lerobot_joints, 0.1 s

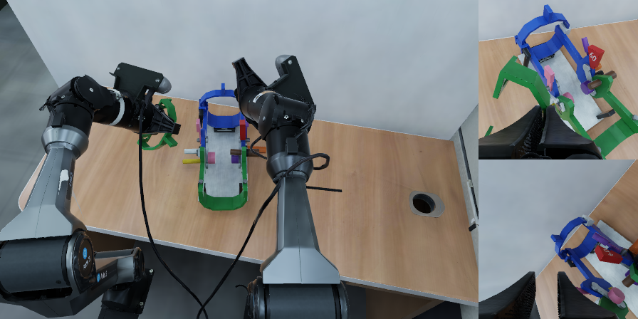R joints 9 68 -62 20 39 50, 330 -35 286, 72 36 -59, -39 -49 -78, 21. L joints 15 64 -56 -32 63 41, 278 124 229, 53 -35 -77, -33 -92 19, 6. Camera -178 -117 807, 56 11 -82, 20 -98 1
{"right_j1.pos": 8.9, "right_j2.pos": 67.7, "right_j3.pos": -61.8, "right_j4.pos": 20.3, "right_j5.pos": 39.1, "right_j6.pos": 50.0, "right_grip.pos": 23, "left_j1.pos": 14.8, "left_j2.pos": 64.5, "left_j3.pos": -56.1, "left_j4.pos": -32.4, "left_j5.pos": 62.7, "left_j6.pos": 41.1, "left_grip.pos": 6}

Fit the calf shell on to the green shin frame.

{"right_j1.pos": 6.2, "right_j2.pos": 63.7, "right_j3.pos": -59.3, "right_j4.pos": 26.5, "right_j5.pos": 40.4, "right_j6.pos": 52.0, "right_grip.pos": 24, "left_j1.pos": 13.3, "left_j2.pos": 62.6, "left_j3.pos": -59.8, "left_j4.pos": -39.6, "left_j5.pos": 65.2, "left_j6.pos": 35.8, "left_grip.pos": 0}
